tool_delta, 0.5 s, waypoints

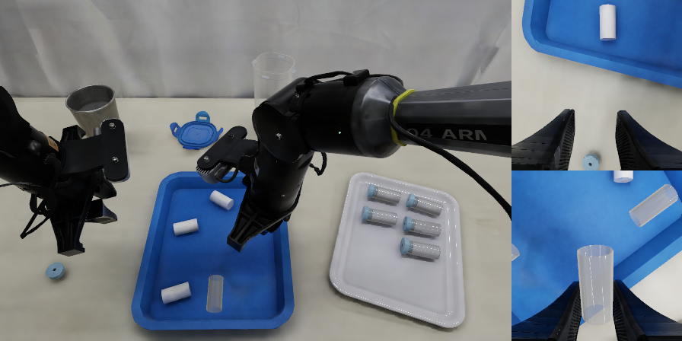R 15 413 292, -10 98 17, 58 -8 81, 22. L -206 384 294, 16 94 31, 21 28 -94, 31. Camera 506, 0 73 68, 100 -1 0

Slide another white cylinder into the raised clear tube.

R490513464487517445478 L557507574488519490499
